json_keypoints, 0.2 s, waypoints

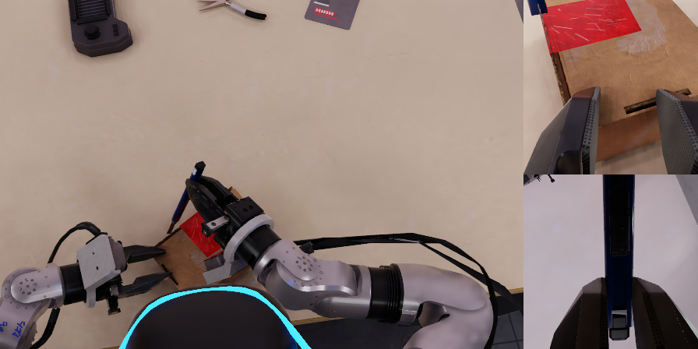R 299 25 167, 80 59 -10, -46 71 53, 14. L 231 92 64, 21 -89 -39, -97 -22 -1, 29. Camera 31 -32 791, 40 -3 -92, -11 -99 -1
{"right": {"points": [203.3, -45.8, 179.1, 307.1, 12.9, 157.8, 291.9, 36.8, 175.7]}, "left": {"points": [206.1, 199.2, 111.1, 207.5, 86.4, 63.5, 255.4, 97.4, 64.2]}}

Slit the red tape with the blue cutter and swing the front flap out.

{"right": {"points": [204.6, -48.8, 175.5, 304.1, 16.6, 157.9, 294.7, 30.7, 168.5]}, "left": {"points": [204.0, 199.9, 105.3, 203.6, 88.0, 55.2, 252.1, 99.2, 54.6]}}
